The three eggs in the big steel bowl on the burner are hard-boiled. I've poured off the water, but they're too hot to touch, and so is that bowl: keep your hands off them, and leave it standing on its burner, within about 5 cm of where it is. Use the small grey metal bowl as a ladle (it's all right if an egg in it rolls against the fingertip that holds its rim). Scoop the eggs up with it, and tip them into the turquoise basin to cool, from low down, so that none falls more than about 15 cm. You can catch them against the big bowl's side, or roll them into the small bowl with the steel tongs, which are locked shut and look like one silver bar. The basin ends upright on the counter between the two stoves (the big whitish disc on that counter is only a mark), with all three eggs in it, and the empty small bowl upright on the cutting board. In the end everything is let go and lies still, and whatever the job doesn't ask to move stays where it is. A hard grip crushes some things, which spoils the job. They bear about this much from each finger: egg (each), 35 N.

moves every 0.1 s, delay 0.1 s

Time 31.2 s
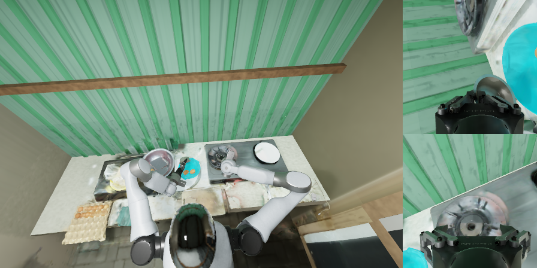C550 R548761414507572569593519470102e621682323 L470777419532528590471594481008e417671343

L502502497
L502501499
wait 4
L490492502497497500493
L478484504493494499493
L469484508493493499493
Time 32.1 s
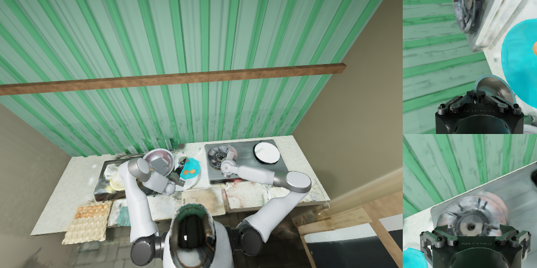C550 R548761414507572569593519470102e621682323 L467776419530532590471593477008e416667341

L464495507493493499493
L464500506493493499493
L464500508493492499493
L464502509493492499493
L464502509493493499493
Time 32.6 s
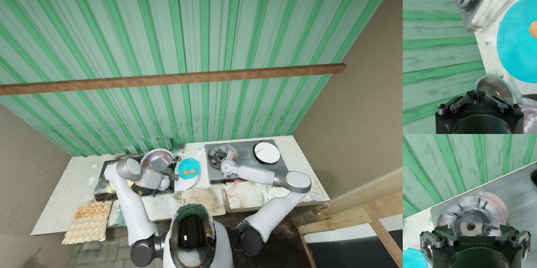C550 R548761414507572569593519470102e621682323 L451774422519544588478589460008e410656333

L463503509493493499493
L462503510493492499493
L463504510494492500493
L464504510494493500493e487499492
L463506509493492499493e485501492
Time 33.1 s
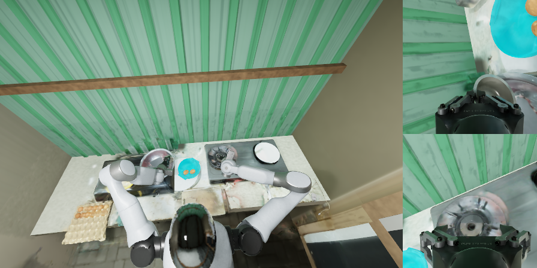C550 R548761414507572569593519470102e621682323 L433778425509556582485583446008e406653329

L464504510494492499493
L466505510494493499493
L463506510493492499493
L463506510493492499493
L463506510494493499493
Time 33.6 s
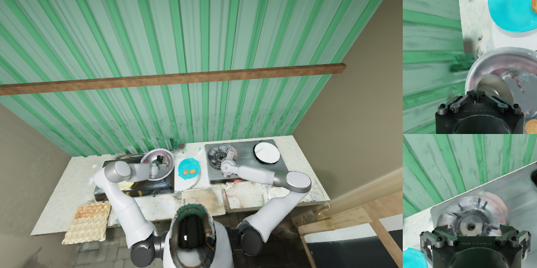C550 R548761414507572569593519470102e621682323 L416782429500567574495574433008e402654327

L462508509493493499493
L462508508493492500493
L463506510494492500493e492510501
L463507509493493499493e491512502
L466506510494493499493
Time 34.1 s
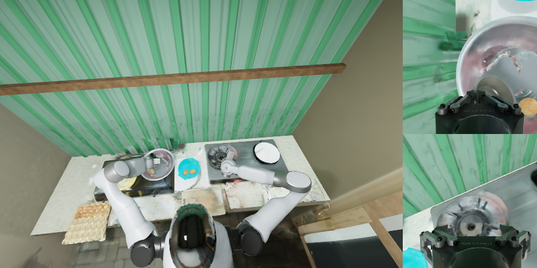C550 R548761414507572569593519470102e621682323 L398788431492577564506564423008e400657328

L479501509497495500493
L483502506498497500493
L484503504497497499493
L482502505497496500493
L484501505498497500493
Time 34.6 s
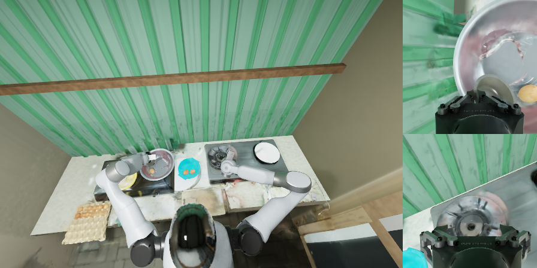C550 R548761414507572569593519470102e621682323 L388790434488581557513558420008e399661329

L488501503498498500493
L490501502498498500493
L491501502
L492501502499498500493
L491502502498498500493
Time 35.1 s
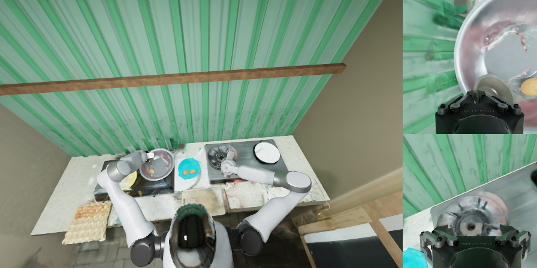C550 R548761414507572569593519470102e621682323 L383791435486583554516555418008e399663331

L492501502
L495499502
L498500500
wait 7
L501511500501498498493
L503522500503498497493
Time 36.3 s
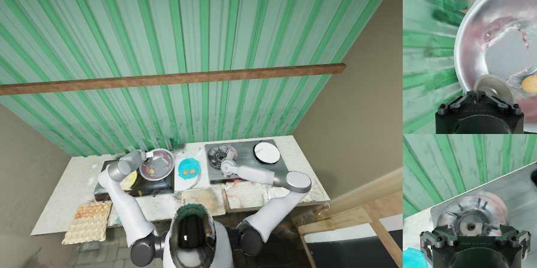C550 R548761414507572569593519470102e621682323 L381792436486584553518555418008e399664331

L507530496502499498493
L510532494
L516520488502499498493
L520508482504499496493
L521501476504501495493
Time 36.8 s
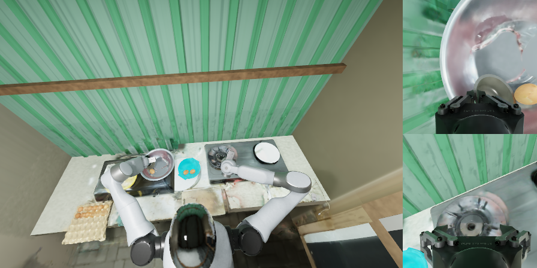C550 R548761414507572569593519470102e621682323 L384804433487582556521558421008e396671332

L518499472504503495493
L518499472505507494493e476494478
L518500472506511494493e474497476
L520500481505514494493
L522499490504516493493
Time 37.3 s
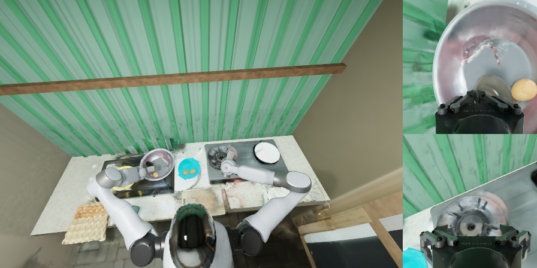C550 R548761414507572569593519470102e621682323 L393803420503576565517564425008e386668324

L520496499504517494493
L514497502504517495493
L512497502503518496493
L509498500502517496493
L508498498502517496493
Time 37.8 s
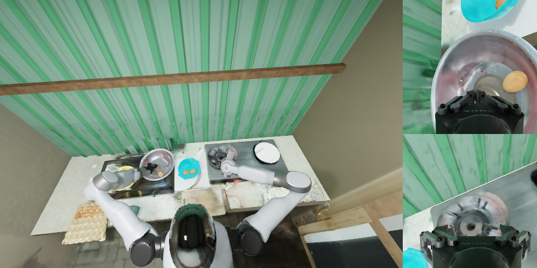C550 R548761414507572569593519470102e621682323 L404802418533570563498567426008e382671321

L507499494501517496493
L504497491495510497493e492507494
L501495489489502498493e492499491
L503491496486500497493
L503491502484500497493
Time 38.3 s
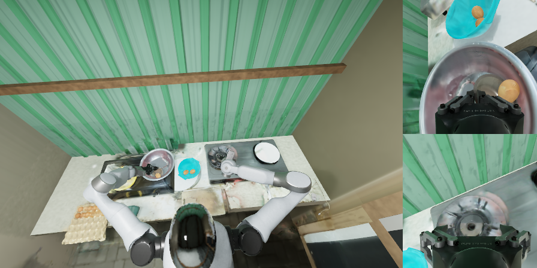C550 R548761414507572569593519470102e621682323 L406803411548574546489558419008e380675320

L501491507484500497493
L499492506483501497493e503518510
L497481507486501499493e497515503
L497468511490499498493
L499456518497499499493
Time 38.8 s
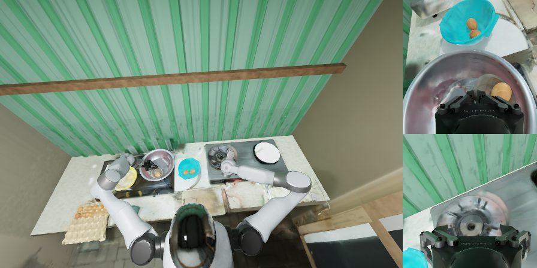C550 R548761414507572569593519470102e621682323 L407798410553582521491530405008e383679325

L497450523
L500466516e494494492
L501487509e493501494
L502499500
hold
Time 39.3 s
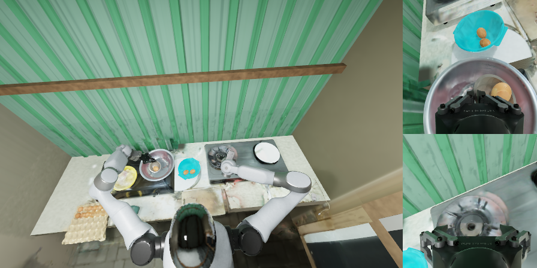C550 R548761414507572569593519470102e621682323 L406783416553583520491529405008e382676324

L502498501
L502498502
L502498501
hold
hold
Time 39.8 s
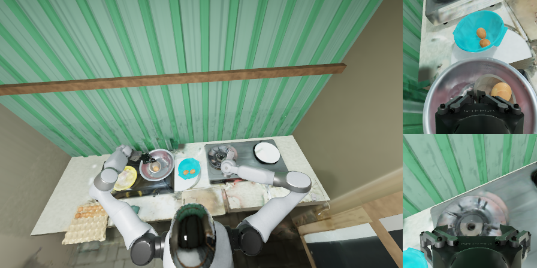C550 R548761414507572569593519470102e621682323 L406783416553583520491529405008e382676323

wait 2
L514497504505499500493
L529493507508497499493
L529495500505498498493
L529498498505498499493e492495488
L530497502507497499493e491495487
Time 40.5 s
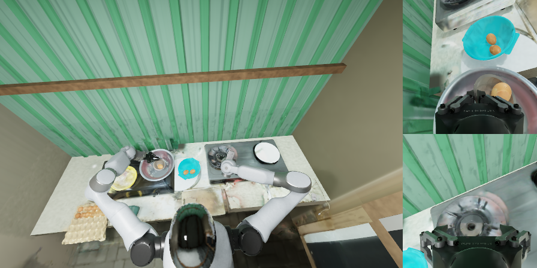C550 R548761414507572569593519470102e621682323 L415781420552580531495539408008e381672320

L542493503508498497493
L530495501506499499493
L528498499505498499493
L531497503507496499493
L539497501508497498493
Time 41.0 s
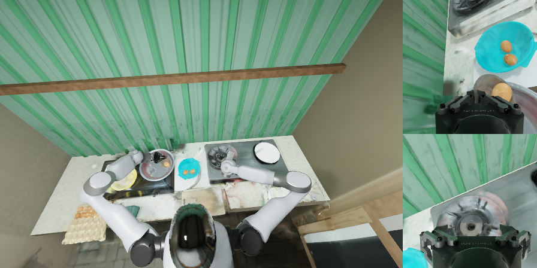C550 R548761414507572569593519470102e621682323 L429778423550574545502551414007e379669316

L529498500506499499493
L529500499505498499493
L532499504508496499493
L542500501509497499493
L529503497505498499493
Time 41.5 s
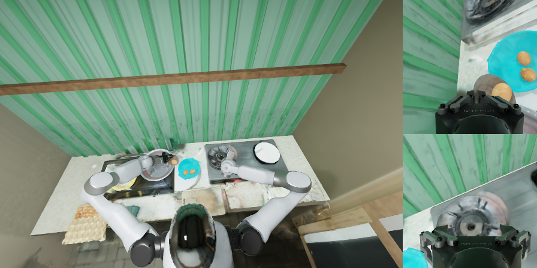C550 R548761414507572569593519470102e621682323 L444776427547565560509564423007e380668317

L528506496505498499493
L531506502509496500493
L540509498509498500493
L534509493512498501493e507519515
L527508489516497502493e505524515
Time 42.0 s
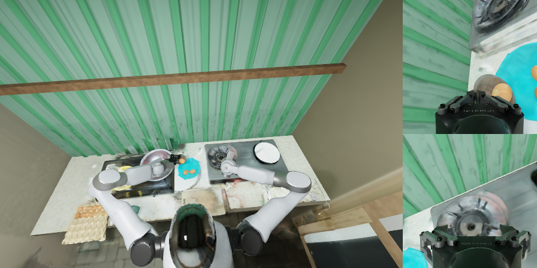C550 R548761414507572569593519470102e621682323 L460777428543554573513576436007e385672324

L525513484517498503493
L526516483516499503494
L522520484516498503493
L519523484517498504494
L515527483517498504493
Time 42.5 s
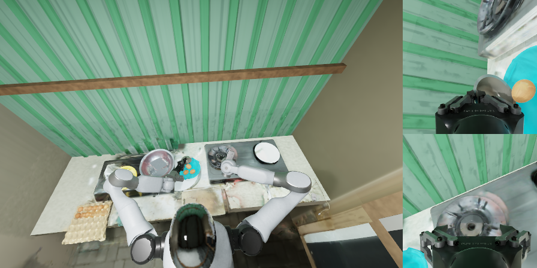C550 R548761414507572569593519470102e621682323 L470782423536528589510594466007e391688334

L509527485517497504493
L504520491509498503493e524527513
L501509498e515503509
L500498503
L499491500495500498494
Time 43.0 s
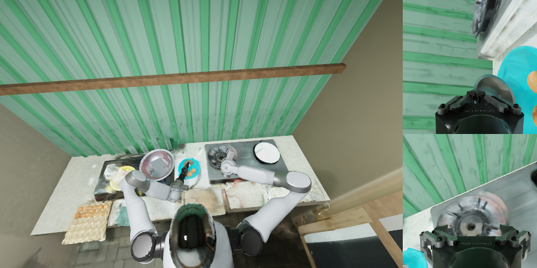C550 R548761414507572569593519470102e621682323 L474790418532513594507599484007e400703340

L500483498489500496494
L503474493486500494494
L507474485484501492494e487452487
L507483488491501495494e495470493
L504495494
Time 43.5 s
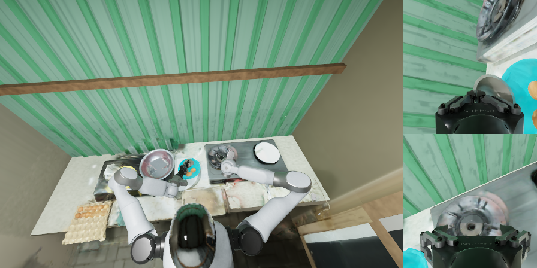C550 R548761414507572569593519470102e621682323 L475781416534528590515592465007e395688337

L499505496
L499504498
L499504498
L500503499
hold
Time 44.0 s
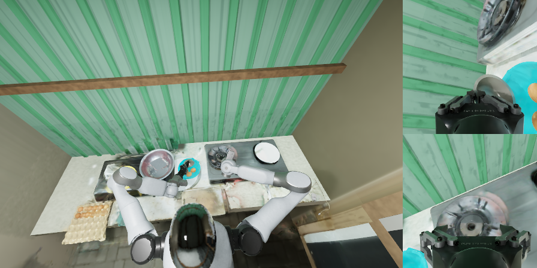C550 R548761414507572569593519470102e621682323 L475780415534529589515592464007e395685336

hold
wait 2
L502496493494500498494
L505492486489500496494
L510490478487500493494
L514497471484500492494
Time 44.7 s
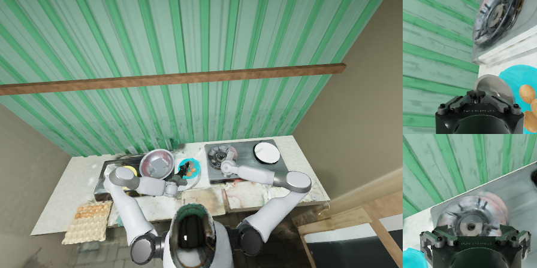C550 R548761414507572569593519470102e621682323 L476780411535539585519586453007e392681333

L514501468483500492494
L515501469484500492494
L514504469484500492494
L514505470484501492494
L513506471484500492494
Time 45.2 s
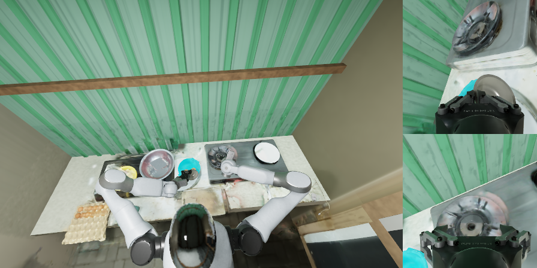C550 R548761414507572569593519470102e621682323 L482784394541559569530563429007e387676327

L512507472483500492494
L513508472483500492494
L511508475484499492494e490507493
L511510474484500492494e491510494
L510513474484500493494
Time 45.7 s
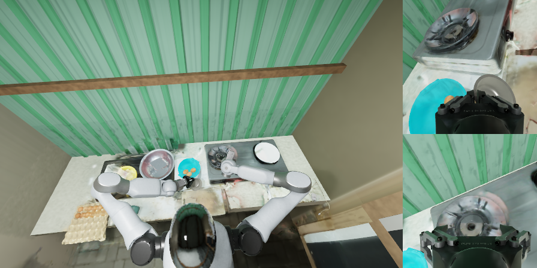C550 R548761414507572569593519470102e621682323 L488790378551572548537532413007e382677324

L510515476484499493494
L510517478483499492494
L508520480483499492494
L507522483484499493494
L506525485483499493494
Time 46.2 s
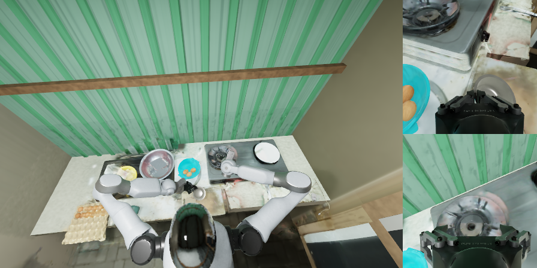C550 R548761414507572569593519470102e621682323 L494800363561576524540497408007e381683324

L505526489484499493494
L501517498491499496494
L500515501493500497494
L503516500491500496494
L500518501491499497494
